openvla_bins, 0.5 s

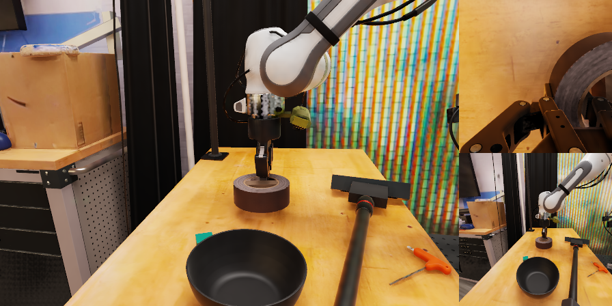R 87 74 713, 4 97 25, -25 26 -93, 31. Camera 335, -4 -96 -29

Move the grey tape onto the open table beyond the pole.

119 157 113 128 128 129 0
